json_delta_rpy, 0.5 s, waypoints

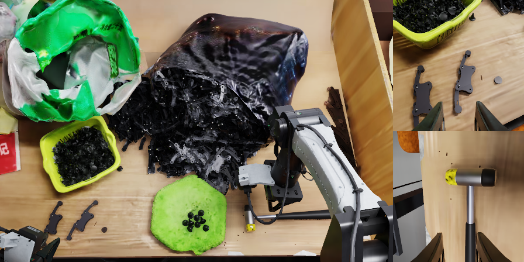R 235 -160 101, -36 13 -92, 93 2 -37, 28. L 158 341 98, 75 -32 -58, -37 -93 4, 27. Camera 42 30 890, 43 -2 -90, -2 -100 1

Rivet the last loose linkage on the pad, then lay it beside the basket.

{"right": {"position": {"x": 2.6, "y": 1.2, "z": 5.2}, "rotation": {"roll": 0.5, "pitch": -0.8, "yaw": 0.2}, "grip": 0.30}, "left": {"position": {"x": 3.5, "y": 8.7, "z": 12.8}, "rotation": {"roll": 1.3, "pitch": -2.1, "yaw": 1.6}}}
